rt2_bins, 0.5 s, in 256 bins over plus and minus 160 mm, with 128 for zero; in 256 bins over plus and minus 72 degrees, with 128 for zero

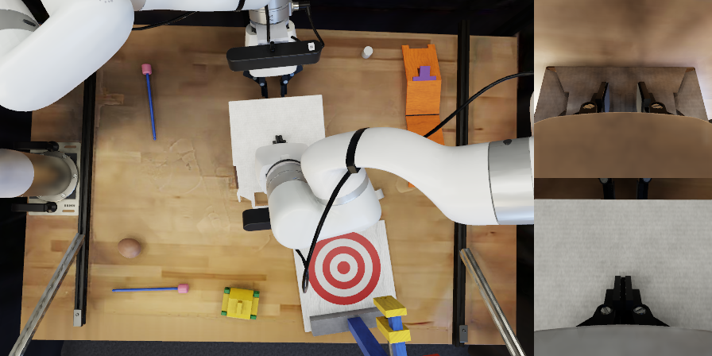R 74 -5 122, 50 7 -86, 11 -99 -2, 0. L 200 5 55, -66 -8 -74, 11 -99 1, 31. Camera -20 20 860, 3 0 -100, 2 -100 0

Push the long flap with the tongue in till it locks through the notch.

0 128 128 128 128 128 128 255 108 126 122 128 131 127 169
